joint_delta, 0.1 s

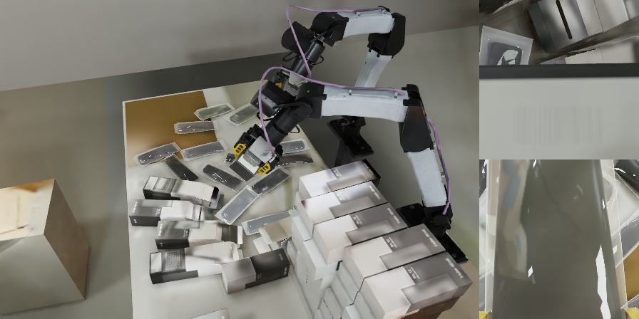R joints 9 76 82 -63 -1 -59, 319 -179 267, 54 10 -84, 79 -40 46, 50. L joints -32 120 115 -51 -16 -82, 475 -13 202, 60 -5 -80, 64 -56 52, 63. Camera 698 656 859, -21 -71 -68, -96 28 0

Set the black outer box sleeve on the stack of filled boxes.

R560485439600582625493 L500500500500500500498
